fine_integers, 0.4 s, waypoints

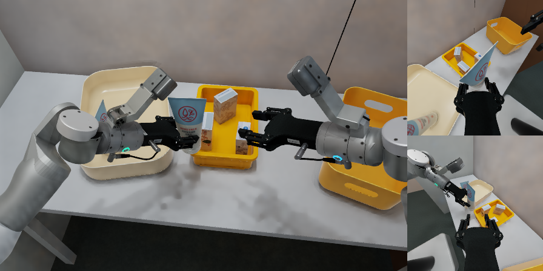R 527 -88 283, 49 76 -42, 85 -53 3, 45. L 573 45 195, 52 -63 -57, -77 -64 1, 47. Camera 138 -21 761, 60 4 -80, 5 -100 -1
52718,-8846,28280,-19985,-11332,-13007,4465,57284,4485,19464,22476,-10468,11683,4689

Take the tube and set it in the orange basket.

52387,-7775,32147,-19771,-12849,-11161,4480,54973,-298,20361,19602,-13738,10213,2239
